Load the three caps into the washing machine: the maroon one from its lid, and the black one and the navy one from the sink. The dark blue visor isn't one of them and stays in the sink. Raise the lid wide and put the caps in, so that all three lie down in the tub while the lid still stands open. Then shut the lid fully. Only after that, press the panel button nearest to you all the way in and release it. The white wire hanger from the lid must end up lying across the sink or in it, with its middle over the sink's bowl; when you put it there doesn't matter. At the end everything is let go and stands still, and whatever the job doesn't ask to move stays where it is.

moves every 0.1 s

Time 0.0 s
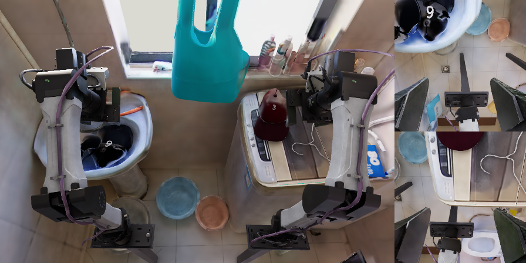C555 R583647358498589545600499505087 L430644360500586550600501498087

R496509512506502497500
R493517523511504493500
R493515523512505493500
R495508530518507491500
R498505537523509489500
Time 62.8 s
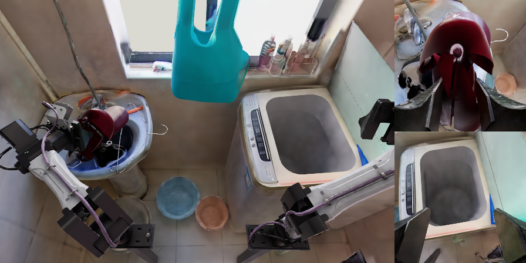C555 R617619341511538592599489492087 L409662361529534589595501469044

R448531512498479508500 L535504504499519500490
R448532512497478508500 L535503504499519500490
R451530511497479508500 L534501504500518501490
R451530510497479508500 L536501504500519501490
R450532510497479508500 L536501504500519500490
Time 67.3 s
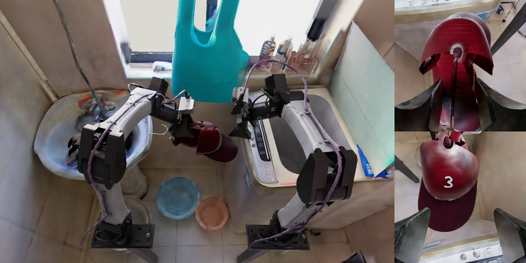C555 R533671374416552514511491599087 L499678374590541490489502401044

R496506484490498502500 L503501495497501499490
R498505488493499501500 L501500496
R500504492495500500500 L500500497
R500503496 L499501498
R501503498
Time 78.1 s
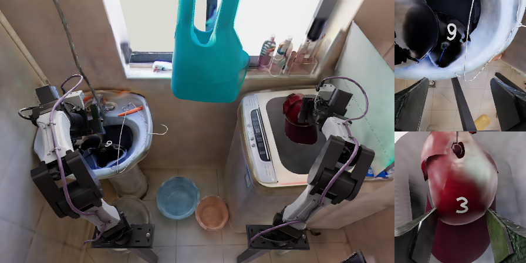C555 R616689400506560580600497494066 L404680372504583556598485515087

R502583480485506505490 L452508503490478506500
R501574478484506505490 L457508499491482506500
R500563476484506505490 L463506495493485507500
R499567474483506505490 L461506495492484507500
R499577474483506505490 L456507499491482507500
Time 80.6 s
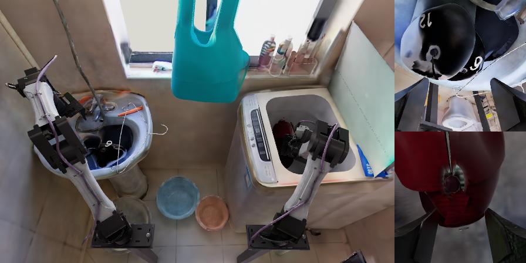C555 R618755397511570570599500485063 L378690388491597523569490572087

R497560485491504501490 L463530484487486505500
R495554482490504502490 L465526484489488506500
R492555478489502502490 L467518483491490507500
R491556477489500502490 L469510482492492508500
R490560476489499502490 L470507483493494508500
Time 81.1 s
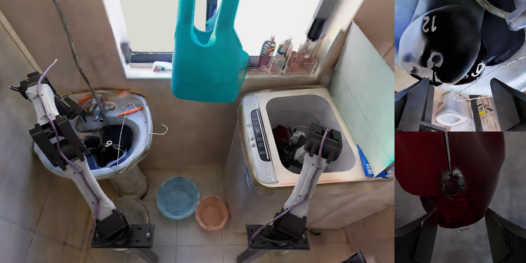C555 R619767398512570570599499484063 L377695389492598518564492576087

R486566470486496502490 L470507483493495508500
R483567467484492502490 L470508483493495508500
R483558468485491502490 L474508484493496507500
R480557467485489502490 L481507488494497506500
R476559463484487503490 L490503493496499504500
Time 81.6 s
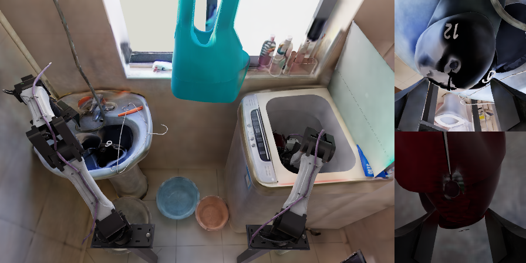C555 R618782396510574567599497489062 L370697385487598513560498580087

R476556463484488504490 L496500498498501503500
R473560460483487505490 L498498500
R472559458483487505490 L500499500
R472557458482487505490
R471555455482488506490 L502501500
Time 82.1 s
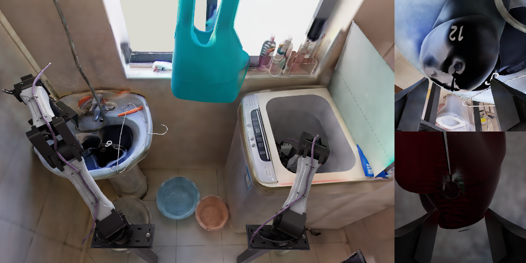C555 R616796394503576564600494502062 L369697384484598511560501580087

R471551456482490506490 L502501500
R472548456482491507490 L502501500
R473542456483493507490 L502501500
R473540456483494507490
R473539456483494507490
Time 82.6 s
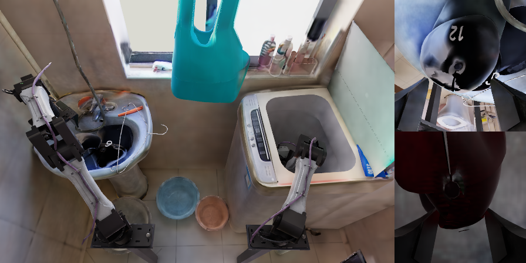C555 R615801393501578563599492508062 L369697384484598511560501580087

R473540457483495507490
R472541455483495507490
R472541454482495508490
R472541454482495508490
R473538455483495508490
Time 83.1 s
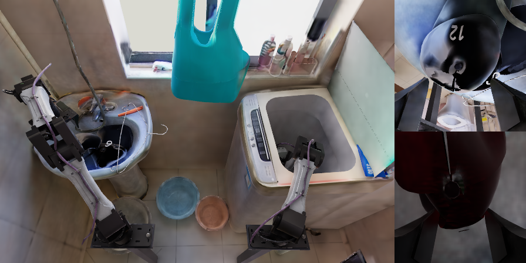C555 R614805393499578562599492511062 L369697384484598510560502580087

R474535455483496508490
R474533454483496508490
R474532455483497507490
R475532455483497507490
R475532455483497508490
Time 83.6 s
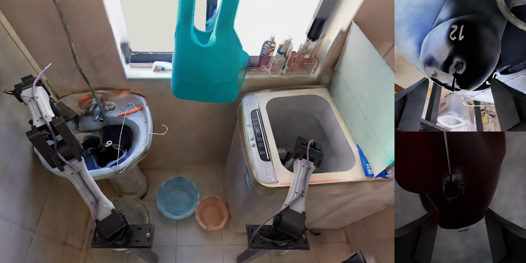C555 R613807392498580561599493513062 L369697384484598510560502580087

R477529457484498507490
R482521466487499506490
R488511477491499505490
R491506483493499504490
R492505486494500503490
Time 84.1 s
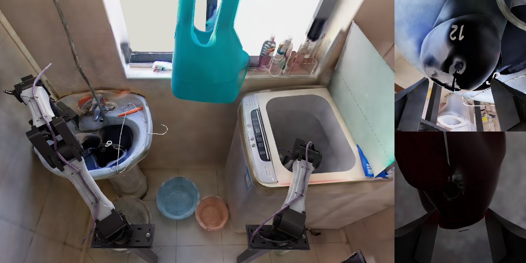C555 R610812385494584553599497515062 L369697384484598510560502580087

R494504489496500502490
R496501494
R497501495
R497501497
R498500499
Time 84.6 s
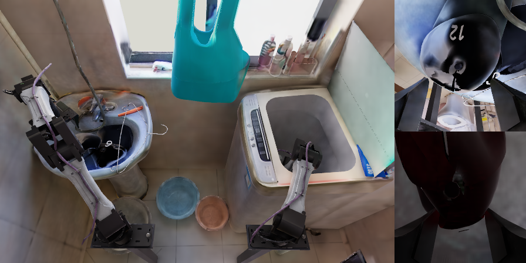C555 R609813382494586551599499515062 L369697384484598510560502580087

R498500499
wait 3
R499499501500499501526 L499514501
R499499501500499501526 L498529501
R499499501500500501522 L497536502
R505498505 L494531507504500502500
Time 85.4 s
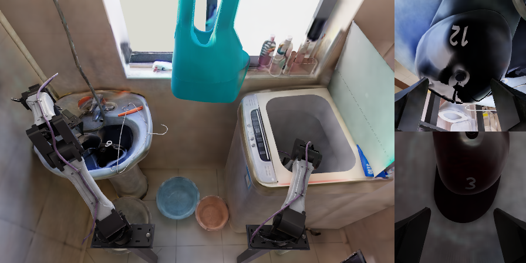C555 R606813380489587548599503517087 L371708382489599505561502580087

R508497507502502497500 L491523511506500504500
R508497507502502497500 L489522511506500505500
R508497508502502497500 L488519511506500506500
R508497507502502497500 L488517510505499506500
R508497507502502497500 L489515508504499505500
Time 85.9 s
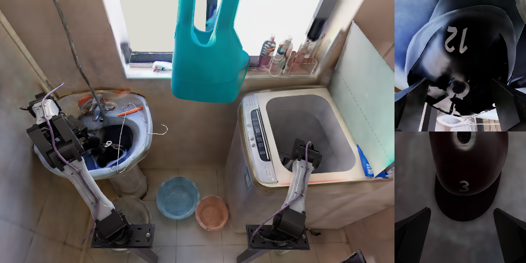C555 R606813380490587548599502517087 L371718383489599508561500579087

R508497507502502497500 L489509507503499505500
R507497507502501498500 L490509505502499504500
R505497506 L491511504502499504500
R503498504 L491513503501499504500
R502499502 L492515502501499504500
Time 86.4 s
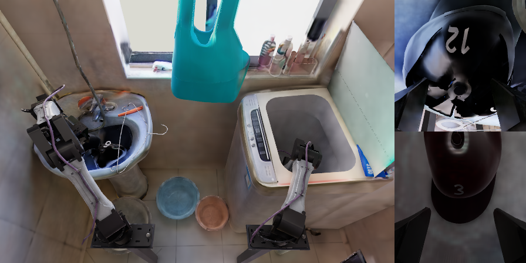C555 R608813381492587549599500516087 L371720384488599511561499579087

R501499501 L492515501500499504500
L492515501500499503500
L491512500499499504500
L491511500499499504500
L491511500499499504500
L491511500499499504500
L491511500499499504500
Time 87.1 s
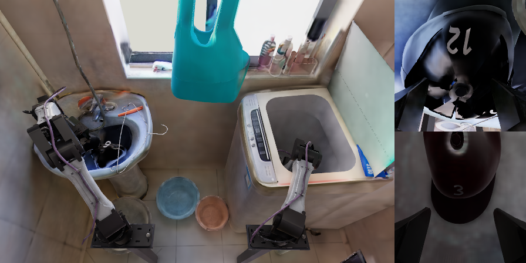C555 R608813382492587549599500516087 L371721384488599512561498579087

L491511500499499504500
L491510500499499504460
L492508499498499504460
L494507497498499502460
L498506495497500500460
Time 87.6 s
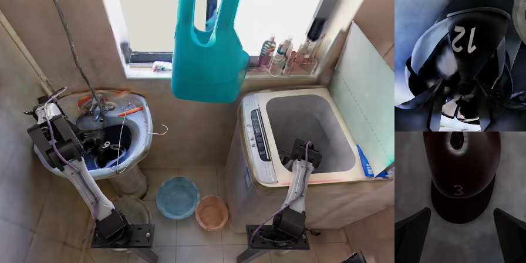C555 R608813382492587549599500516087 L369723385483598513561500579037

L501505496498500499460
L503504495497499498469
L503503494497499498471
L503503494497499498471
L503503495497499498472
L502503495497499498490
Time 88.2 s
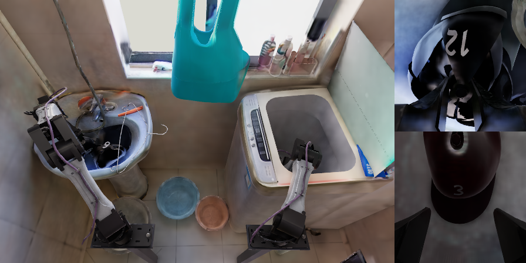C555 R608813382492587549599500516087 L368723386483598514561500579029

L502502495498499498490
L502501494
L502501494
L502501494
L502501495
L502501495
L502501495
L502501495
L502501495
L502501495
L502501495
L502501495
R500480502 L502489492
R501460504 L501478489
R505441508501503500500 L501467486
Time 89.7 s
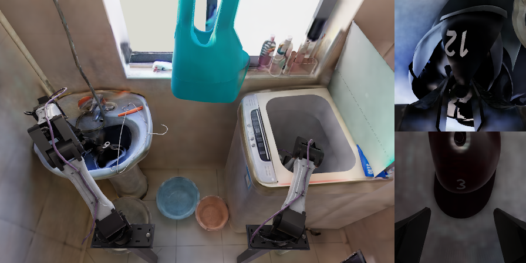C555 R607809380491587549599501516087 L368724386484598513561499579029

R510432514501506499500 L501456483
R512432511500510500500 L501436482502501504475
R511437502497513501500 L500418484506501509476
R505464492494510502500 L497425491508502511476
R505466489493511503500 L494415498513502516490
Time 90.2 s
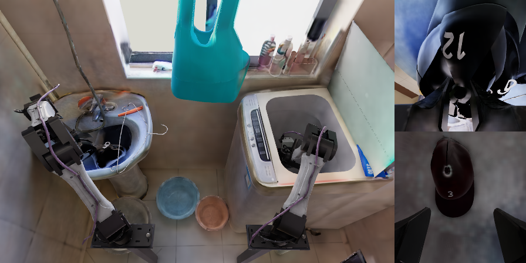C555 R613778391498582557600498507087 L371712376486599507558502581025

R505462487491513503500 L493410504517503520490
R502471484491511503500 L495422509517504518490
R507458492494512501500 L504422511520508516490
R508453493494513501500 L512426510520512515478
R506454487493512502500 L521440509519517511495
